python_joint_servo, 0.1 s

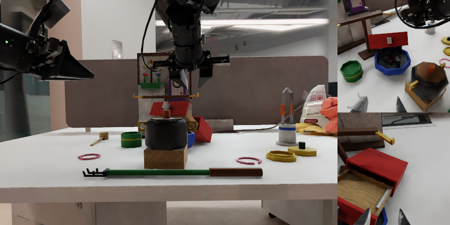R joints 36 119 99 -23 37 29, 506 -60 169, 81 -14 -57, -17 -99 0, 27. L joints -6 76 33 25 34 13, 367 160 180, 70 -67 -26, -69 -72 0, 28. Camera -32 -14 118, 100 3 -3, 3 -100 -2
right.servo_j([0.628, 2.079, 1.735, -0.403, 0.637, 0.508])
right.gripper.move(0.027)
left.servo_j([-0.101, 1.331, 0.579, 0.444, 0.596, 0.231])
left.gripper.move(0.028)

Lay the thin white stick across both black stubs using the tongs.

right.servo_j([0.683, 2.170, 1.853, -0.480, 0.738, 0.614])
right.gripper.move(0.026)
